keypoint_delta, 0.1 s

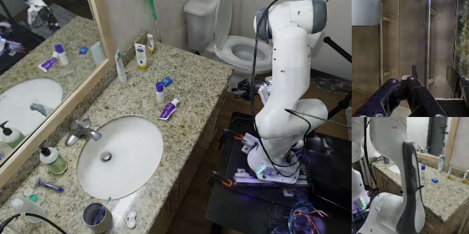R 321 1051 908, -84 52 15, -48 -84 25, 46. Camera 1000, 0 81 58, 100 0 0

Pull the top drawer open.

R500502501500500500500500500
